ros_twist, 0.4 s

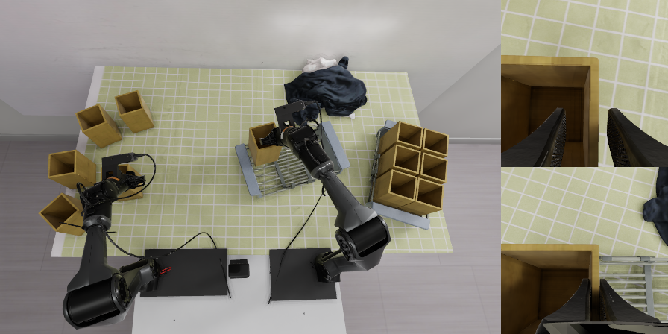R 404 -135 200, 52 14 -84, 26 -97 1, 6. L 292 357 125, 49 7 -87, 14 -99 0, 29. Camera 3 0 982, 35 -5 -94, -4 -100 4

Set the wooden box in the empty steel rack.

right_twist: {linear: {x: 0.009, y: 0.003, z: -0.071}, angular: {x: 0.00, y: 0.00, z: 0.00}}
right_gripper: {position: 0.000}
left_twist: {linear: {x: 0.000, y: 0.006, z: -0.005}, angular: {x: 0.00, y: 0.01, z: 0.04}}
left_gripper: {position: 0.030}
